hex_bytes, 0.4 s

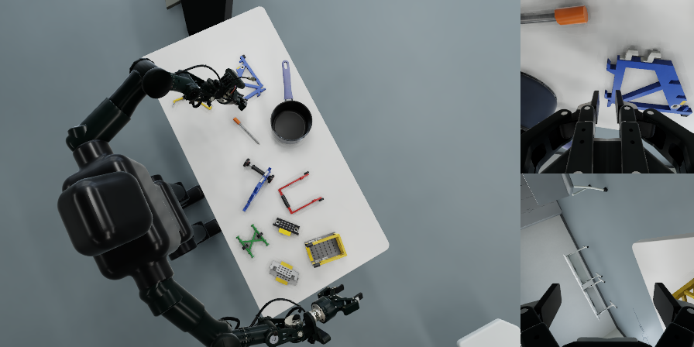R 332 1336 -224, 83 42 38, -51 84 19, 88. L -68 1440 520, 40 89 21, -60 8 80, 23. Camera 1512, 0 99 14, 100 0 0

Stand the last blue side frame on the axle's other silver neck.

80080080080080080000078C86384E7B078D8C9C0D
